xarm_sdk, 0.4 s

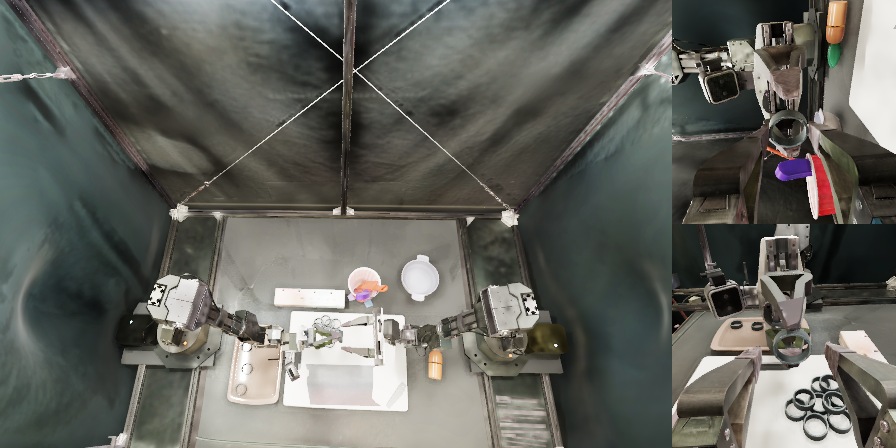R -21 -9 141, -1 100 0, 100 1 0, 52. L -22 9 143, 0 -100 -2, 1 2 -100, 31. Camera -219 15 1234, 45 1 -89, 2 -100 0
right.set_servo_cartesian([-20.7, -8.9, 140.8, -161.3, -89.7, 72.0])
right.set_gripper_position(679)
left.set_servo_cartesian([-21.9, 9.5, 142.8, -91.1, 0.8, 179.9])
left.set_gripper_position(396)

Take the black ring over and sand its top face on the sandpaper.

right.set_servo_cartesian([-21.9, -6.8, 142.0, -155.4, -89.8, 66.4])
left.set_gripper_position(266)
